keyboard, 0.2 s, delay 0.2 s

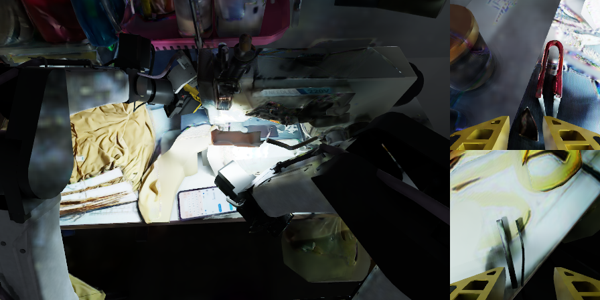R 137 616 181, 36 90 25, 70 -8 -71, 37. L -60 503 444, 71 59 39, 41 10 -91, 24. Camera 639, 3 87 50, 100 -3 0

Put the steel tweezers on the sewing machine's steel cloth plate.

R> a1 r1 w1
